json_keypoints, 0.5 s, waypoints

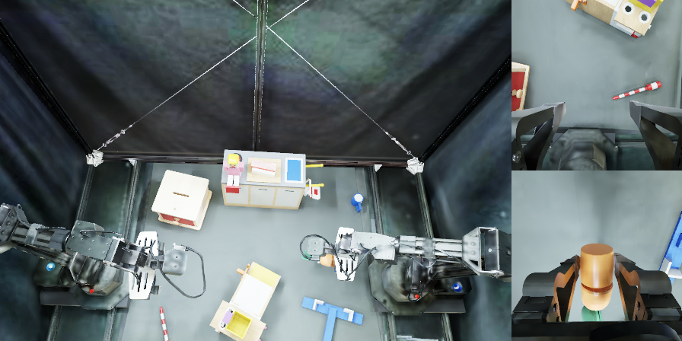R 47 -268 89, 0 -1 -100, -99 12 0, 35. L -36 236 287, -1 -26 -97, -100 0 1, 65. Camera -214 14 1245, 44 -1 -90, 2 -100 2
{"right": {"points": [46.3, -267.5, 209.5, 74.0, -271.4, 89.6, 19.3, -265.0, 89.4]}, "left": {"points": [-34.8, 266.2, 403.3, -78.4, 235.7, 287.7, 6.4, 235.6, 286.8]}}

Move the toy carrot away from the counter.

{"right": {"points": [45.1, -271.3, 188.4, 55.3, -274.1, 68.5, 35.5, -271.8, 68.4]}, "left": {"points": [-34.9, 266.3, 403.0, -78.5, 235.7, 287.4, 6.3, 235.5, 286.6]}}
